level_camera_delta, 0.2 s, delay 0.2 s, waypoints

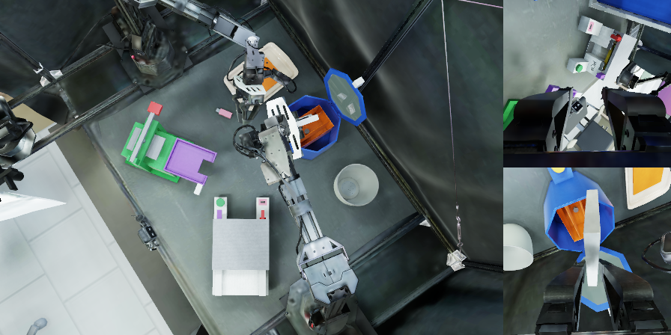R 130 1025 275, 33 89 32, -32 -22 92, 14. L -9 1074 295, -5 61 -79, 32 -74 -59, 31. Camera 1283, 1 99 16, 100 -1 0

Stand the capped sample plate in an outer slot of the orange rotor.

R560510510474480495486 L480510450494477530501
